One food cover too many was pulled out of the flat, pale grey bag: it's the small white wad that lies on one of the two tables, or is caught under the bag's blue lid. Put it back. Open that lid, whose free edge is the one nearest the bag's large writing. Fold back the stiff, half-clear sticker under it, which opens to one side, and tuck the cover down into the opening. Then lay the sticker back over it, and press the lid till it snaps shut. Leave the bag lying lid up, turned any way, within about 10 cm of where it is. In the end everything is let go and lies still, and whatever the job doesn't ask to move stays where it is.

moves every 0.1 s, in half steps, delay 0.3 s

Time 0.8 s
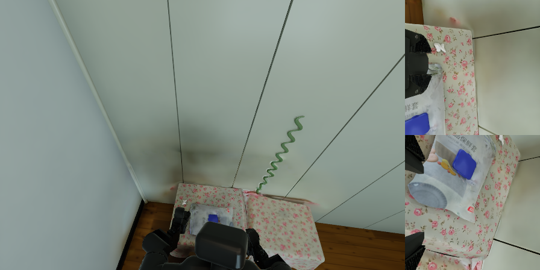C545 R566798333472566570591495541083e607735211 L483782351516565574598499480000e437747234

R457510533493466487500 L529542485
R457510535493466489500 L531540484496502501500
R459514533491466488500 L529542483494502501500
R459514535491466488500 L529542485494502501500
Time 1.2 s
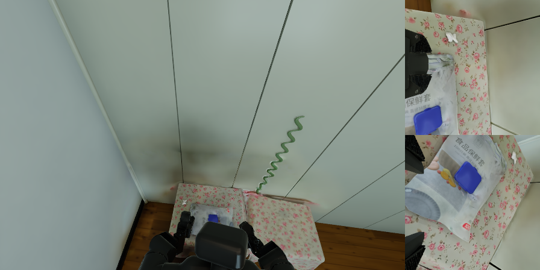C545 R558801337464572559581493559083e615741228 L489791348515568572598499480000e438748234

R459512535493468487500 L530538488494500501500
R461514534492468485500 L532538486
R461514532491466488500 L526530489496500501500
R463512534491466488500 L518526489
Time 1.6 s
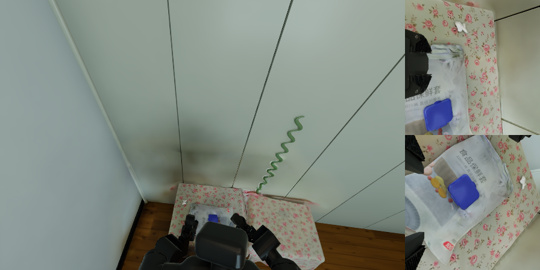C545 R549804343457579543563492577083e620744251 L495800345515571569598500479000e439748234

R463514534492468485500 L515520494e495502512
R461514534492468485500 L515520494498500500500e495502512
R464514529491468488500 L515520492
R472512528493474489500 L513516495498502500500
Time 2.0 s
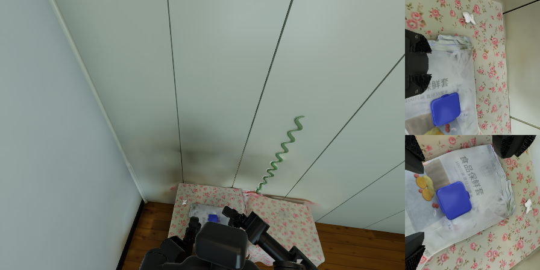C545 R541807349456586527542493591083e620742273 L499805343514572567598500479000e442750235

R479510524496480491500 L509514496
R489506513497490495500 L506506499
R492506510499492496500 L506506499
R488506509497490497500 L506506499498500500500
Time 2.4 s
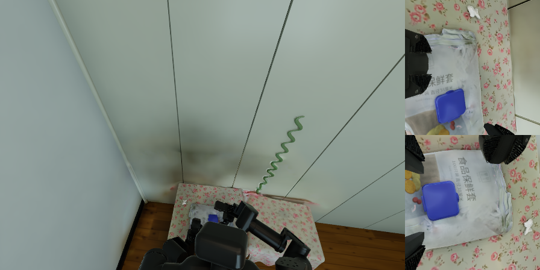C545 R534809354458590512522497598083e615737290 L502809341515573566598500478000e441750236

R486504510497490497500 L506506499
R490504511499492496500 L506506499e492500510
R492504508497492497500 L505506497e490500509
R490504509497492497500 L503506497
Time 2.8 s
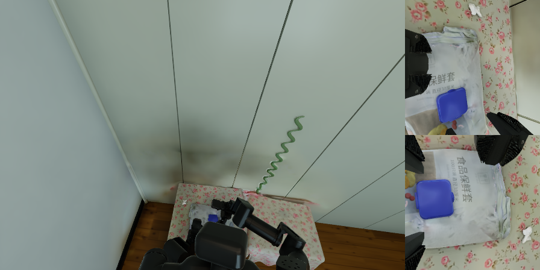C545 R532810356460591508515498599083e612736296 L503810341514574566598500478000e442750236

R490504511499492496500 L503506497
R493502506500494498500 L501506498
hold
hold
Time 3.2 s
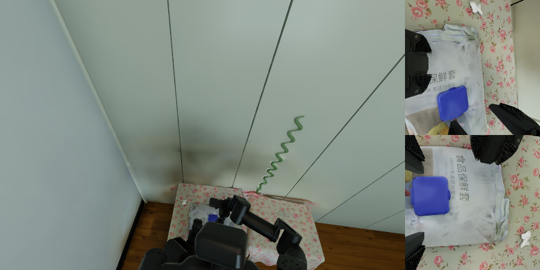C545 R529811358462592504509500600083e609734300 L504811341515574566598500478000e441750238

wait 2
R488518493500498500493 L499512502
R480532484500496500493 L498522507
R483528481498498500494 L497518505
R489524488 L497516505
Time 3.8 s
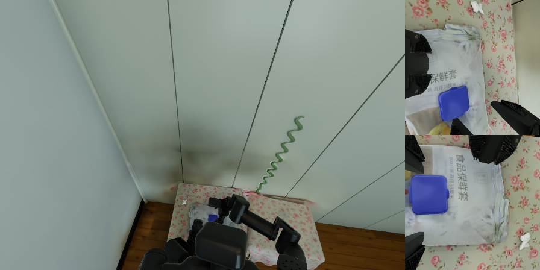C545 R528812358463593503507499600082e608734301 L504812341515574566598500478000e441750238

R488524493500498500500 L497518505
R487524489 L497518503
R492518492 L499510502
R495512495 L500510500
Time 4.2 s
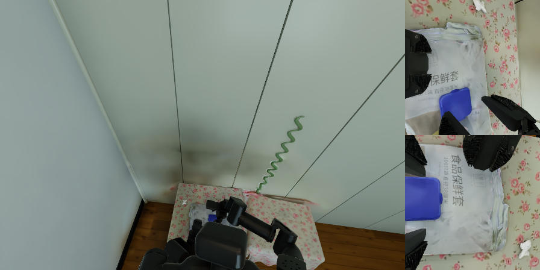C545 R525817356462593502505500600076e605736301 L503816342515574566598500478000e441751238

R495512497 L500512500
R495512497 L500514498e492500508
R495512497 L498514499e490500509
R496512499 L500514498
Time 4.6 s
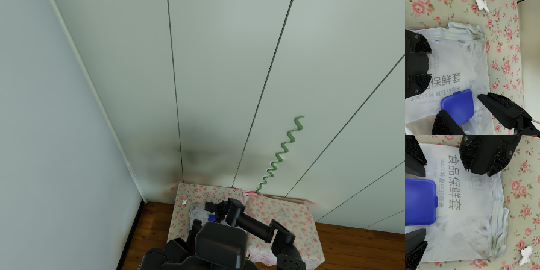C545 R523820355462593502504500600076e604737300 L503818342515574566598500478000e441751239

R496512499 L501512496
R499508496 L500504498
R500504498
hold
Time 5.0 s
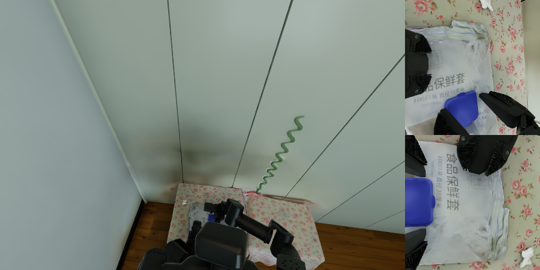C545 R523822355462593502504500600076e603738300 L503821342514574566598500478000e440751240

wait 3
R500500498500500500495 L500504500498500500506
R500500498500500500495 L500508500
R502500500500500500492 L500506502
R502500500500500500492
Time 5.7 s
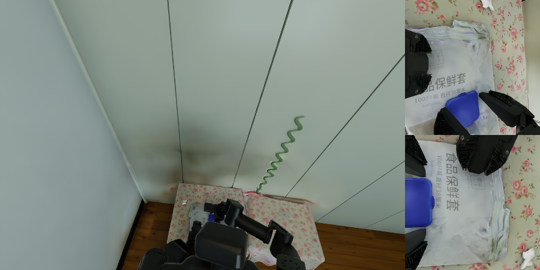C545 R522823355462593502504500600075e602738300 L503822341514574565598500478000e440751240

R501502498500500500492
R501502498500500498492
R504500499500500498495
R504496499500500500495
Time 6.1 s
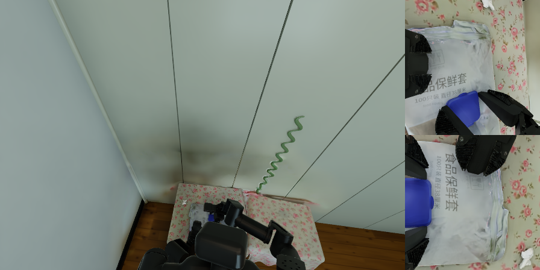C545 R522822355462593502504499600069e602738300 L503822342515574565598500478000e440751240

R503488497498500500506
R503484497 L500504498
R508472498 L500504498
R514464499 L500504498
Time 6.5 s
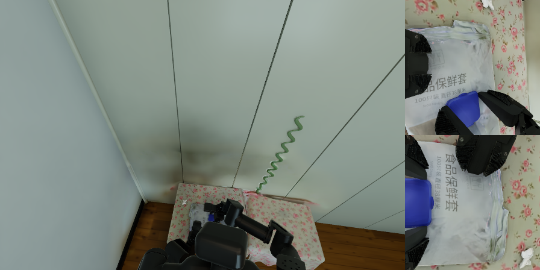C545 R522822355463593502504499600069e603738300 L503822342515574565598500478000e440751240

R520462499 L498504499
R524464498 L498504499
R531470499 L498504499
R533474500 L498504499
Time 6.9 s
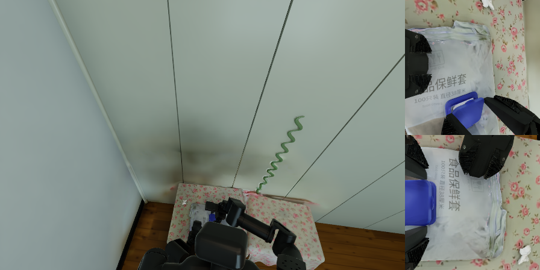C545 R525817355463593502504500600069e606736300 L503822342515574565598500478000e440751240

R535482500 L498504499
R531488501 L498504499
R525492502 L498504499
R515496502 L498504499
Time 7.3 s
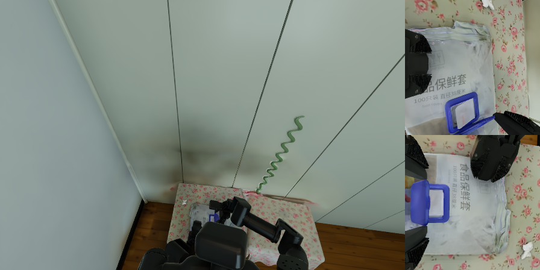C545 R531812354463593501504500600069e611734299 L503822342515574565598500478000e440751240

R513498503 L498504499
R515498502 L498504499
R517500502 L498504499
R517500502 L498504499
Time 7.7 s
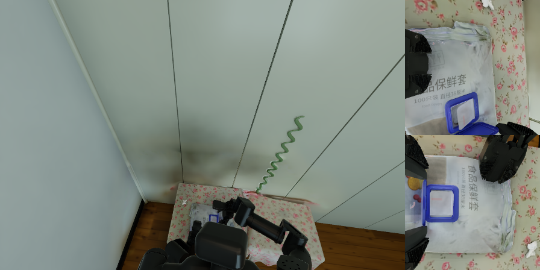C545 R535811354462593501504500600069e615732298 L503822342515574565598500478000e440751240

R517502502 L498504499
R517502502 L500504498
R513500503 L500504498
R509500502 L498504499
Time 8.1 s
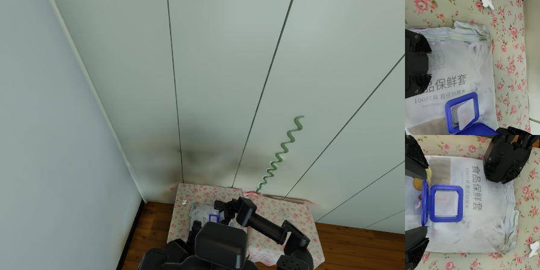C545 R537811354462593501504500600069e616732297 L503822342515574565598500478000e440751240

R505500503 L497504497e493498504
R503498503 L499504496
R503498503 L500504498
R503500503 L500504498
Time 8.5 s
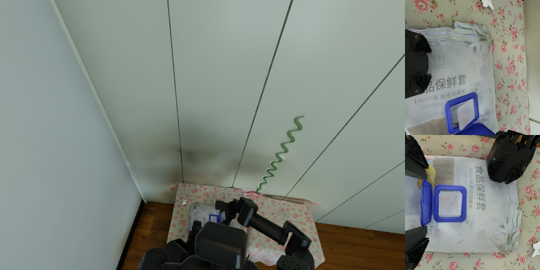C545 R539811354462593501504500600069e618732296 L503822342515574565598500478000e440751240

L499504496
L497504497
L497504497
R502500501502500500514 L495474495500502500540
R502500501502500500508 L492444494498504500540
R498498499500500500506 L498448500502502500540
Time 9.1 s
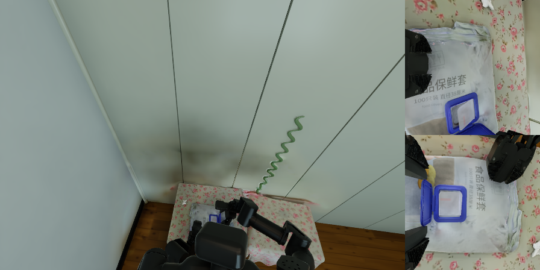C545 R539811354462593501504500600069e618732296 L503822342514574565598500478000e440751241

R467504498 L492470518500514502530
R436508501 L485486524493528506518
R453506501 L483480531499518506510
R477504506511502493500 L481484542501520506500
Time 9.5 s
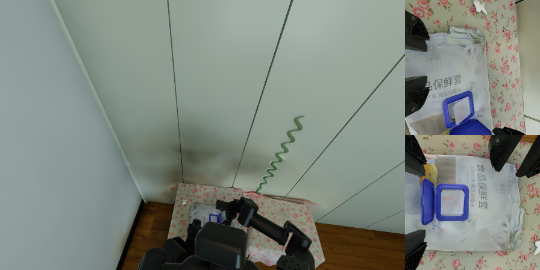C545 R539811354463593502505500600078e617732296 L502815341516576563597501474042e437750241

R478504512519504487500 L480494544495530505500
R463502501521502487500 L465490560498532509500
R477506506525504484500 L468490555498532509500
R486518501521502487500 L471494548496534509500
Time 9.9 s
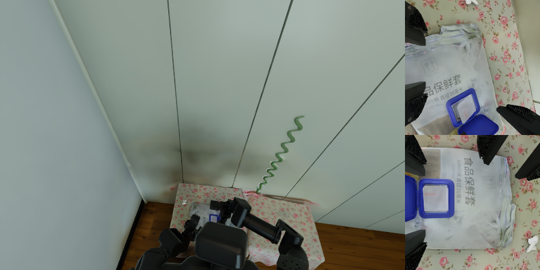C545 R531812356466594508506494600078e610735299 L499814345524579556590503457056e430749252

R488532495514500490500 L473496550496534509500
R496536493505500495500 L470494553497534511500
R499534494 L471494550497534511500
R501520506 L471494550497534511500
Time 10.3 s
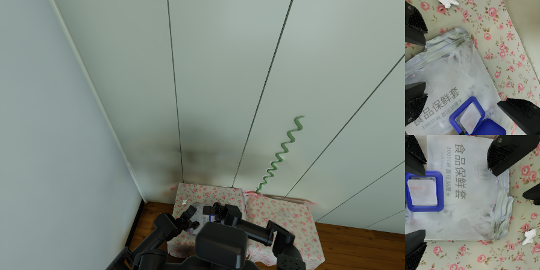C545 R527814359476594524507477597078e604738299 L493814355533583546577505436056e420743269

R500506510 L471494550497534511500
R499496515 L471494550496534509500
R499490515 L471496550496534509500
R499484513 L477498541498526509500
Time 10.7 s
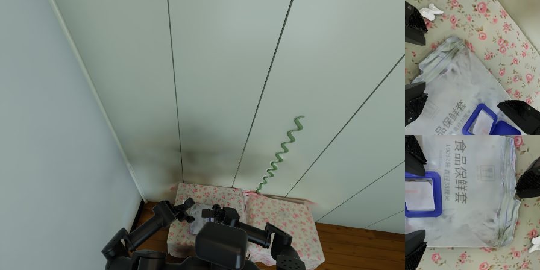C545 R527820359478594525507476597078e602739298 L488814363537587533558506419056e415734285

R499480515 L483496533499520506500
R498474519 L489498523499518504500
R499470523 L490498525499518504500
R499472529 L491498523499518504500
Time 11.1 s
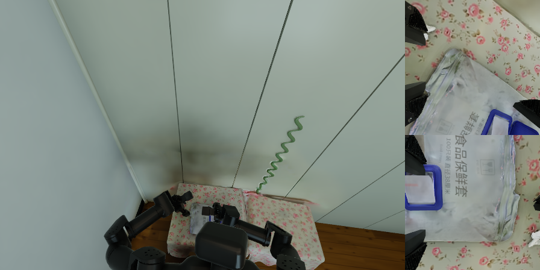C545 R528818361478594525507476597078e602738300 L482814372537590522539506408056e414727296

R500476535 L492498525499518504500
R501488539 L491500523497518503500
R502496541 L492500525499518502500
R501506539 L490500525499518504500
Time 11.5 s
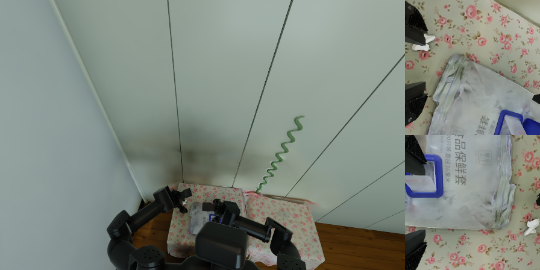C545 R528813366477594525507476597078e602736303 L479814376536592515527505404056e416724301

R504512540 L491500523497518505500
R517482527499500504500 L495498522499516502500
R528448514496500507500 L495498520499514502500
R528436514496500509500 L495500514499512502500
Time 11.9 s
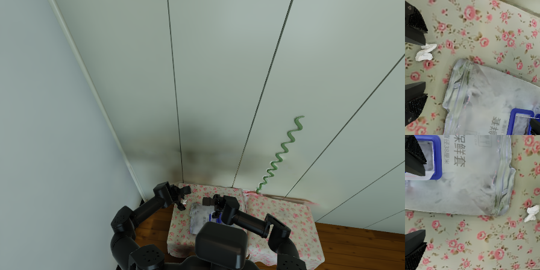C545 R528813374477594525507476597078e600734306 L476815380535593508514503401056e419722306

R535446508494498518500 L497498513500510502500
R553460499492496525500 L497498513500510502500
R556472501493498520500 L500498510498508500500
R553492497490498519500 L500500510498508500500
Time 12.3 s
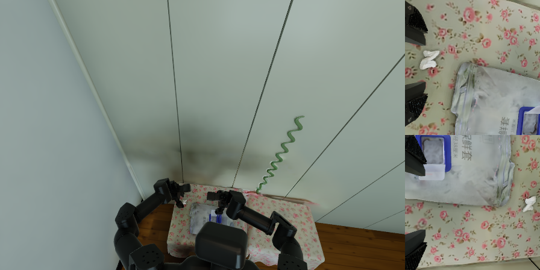C545 R533804376471593521508480598078e606730306 L474815384533594503505502400056e422721310

R557508496489498521500 L500500510500508502500
R568520500490502519500 L500498508500508502500
R541514500495500512500 L503498505500506500500
R533512498494500510500 L501498506500504500500
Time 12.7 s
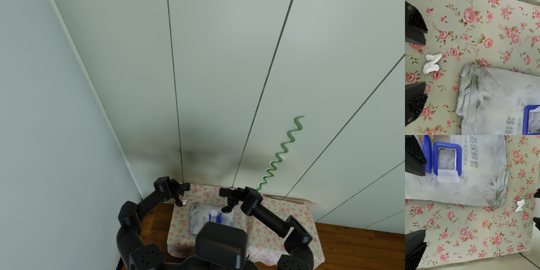C545 R543800376455588514507488599078e618728300 L473816386532595501500501400056e424721312

R528508497495498512500 L501498506500506500500
R537512499494500508500 L503498505
R526510498496500507500 L503498503500504500500
R520508497498500507500 L502498501
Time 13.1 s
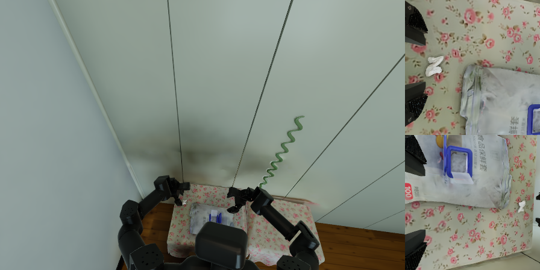C545 R552802376446584509507494600078e623727296 L472816387531595499496500400056e425720313

R518508498495500505500 L503498503
R514506499 L505498503500504500500
R512504499499500504500 L505498503
R510502500498500507500 L505498503
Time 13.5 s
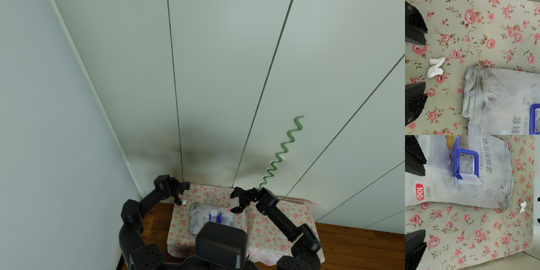C545 R557804375442581506507497600078e624727294 L471816388531595499495500400056e426720314

R516506498 L504500501500504500500
R508504500 L504498501
L506498501
hold
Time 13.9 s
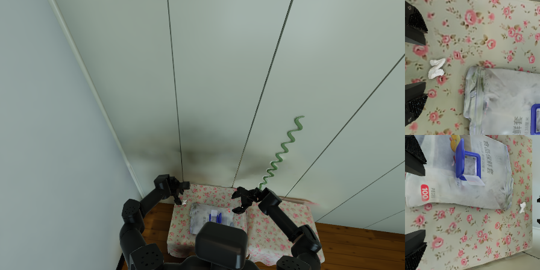C545 R559804375439579505507499600078e624727294 L471816388530595498494500400056e427720315

hold
hold
hold
hold
hold
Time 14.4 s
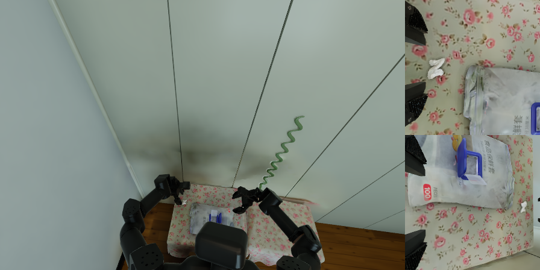C545 R560805375439579505508500600078e624727294 L472816388530595498492500400056e427720315

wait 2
L505514495
L510526489
L509532485
L505526488
L502514493
L501512496
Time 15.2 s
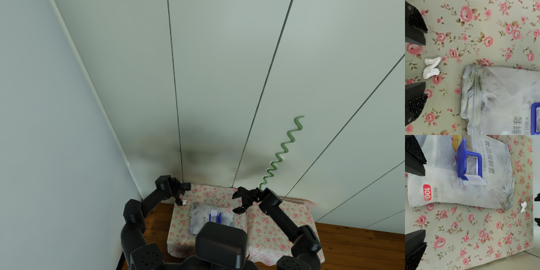C545 R560805375439579505508500600078e624727294 L473818387531595498492500400056e428721315

L502514500
L503516497
L503516497
L501516498
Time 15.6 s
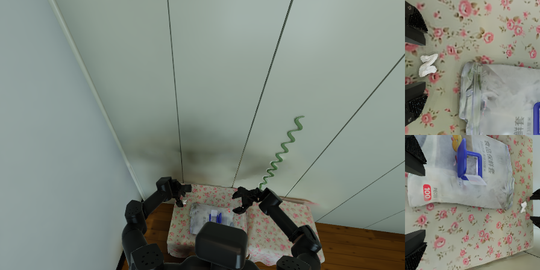C545 R560805375439579505508500600078e624727294 L474821386531595498492500400056e430722315

L501516498
L500510498
L500504498
L498502499
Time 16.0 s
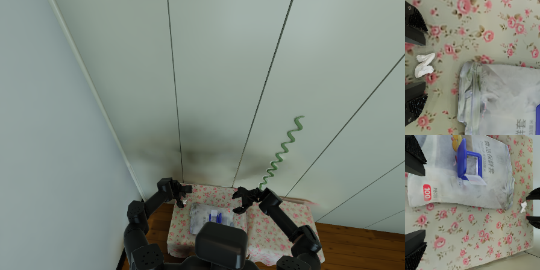C545 R560805375439579505508500600078e624727294 L475824386531595498492500400056e432724315

hold
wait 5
L498500500500500500460
L498500500500500500460
L498500500500500500460
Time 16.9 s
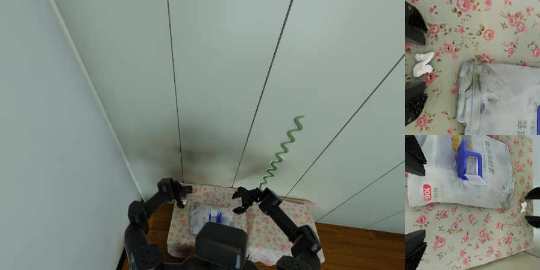C545 R560805375439579505507500600078e624727294 L476825386530595497492500400056e432724315

L498500500500500500470
L498500500500500500482
L500500500500500500483
L500500500500500500483
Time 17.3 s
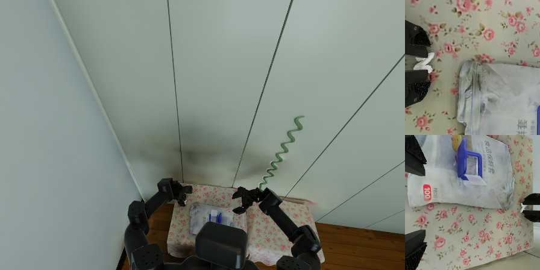C545 R560805375439579505507500600078e624727294 L476825386530595497492500400018e432724315

L500500500500500500483
L507468494
L514434490
L539438482
L557460472501500496490
L560476461
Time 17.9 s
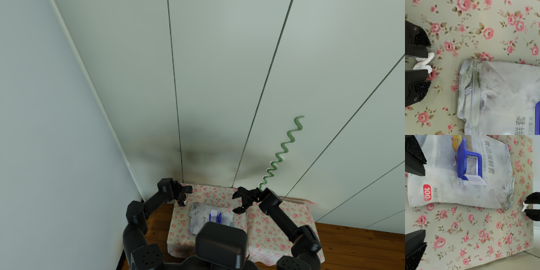C545 R560805375439579505507500600078e624727294 L476821384530595497492499400018e430723314

L556482460
L560484461
L564484458
L568484457
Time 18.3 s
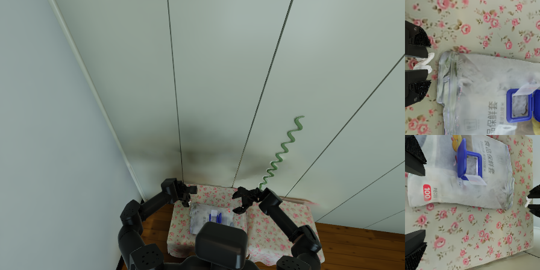C545 R560805375439579505507500600078e624727294 L484814380531595498492500400018e425721313

L570486456499500496490
L568486457
L565486455
L566484457
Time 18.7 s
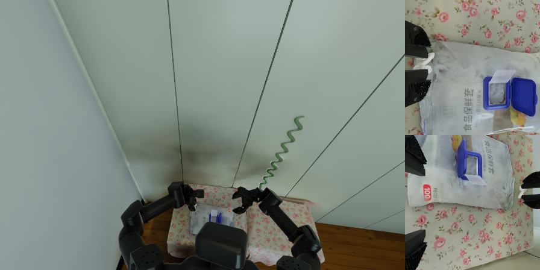C545 R560805375439579505507500600078e624727294 L497810371531595498493500400017e427723312

L562486458
L542492471499502496490
L534494477
L530494478
